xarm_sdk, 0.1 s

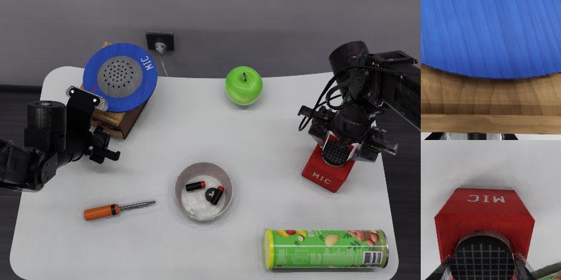R 359 -248 97, -1 -3 -100, -47 -88 3, 48. L 428 213 29, 63 -27 -72, -40 -92 0, 35. Camera 7 0 865, 43 -2 -90, 0 -100 2
right.set_servo_cartesian([359.4, -248.4, 96.7, 178.3, -0.1, -27.7])
right.set_gripper_position(463)
left.set_servo_cartesian([427.9, 213.0, 28.5, -179.6, -43.7, -23.9])
left.set_gripper_position(343)

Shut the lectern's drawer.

right.set_servo_cartesian([359.3, -249.3, 88.1, 178.1, -0.1, -27.4])
right.set_gripper_position(363)
left.set_servo_cartesian([427.9, 213.0, 28.5, -179.6, -43.6, -23.9])
left.set_gripper_position(352)
